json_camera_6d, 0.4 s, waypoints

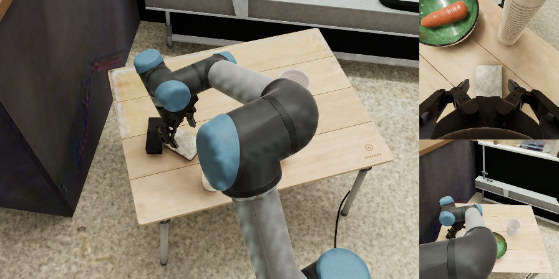R -78 -13 1325, 29 67 69, -55 70 -45, 85. Camera 1171, 0 -54 -84
{"arm": {"position": [-0.078, -0.013, 1.325], "rotation": [0.782, 0.252, -0.570, -0.554, 0.701, -0.450], "gripper": 0.085}}

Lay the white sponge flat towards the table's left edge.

{"arm": {"position": [-0.079, 0.009, 1.360], "rotation": [0.783, 0.250, -0.570, -0.552, 0.701, -0.451], "gripper": 0.085}}
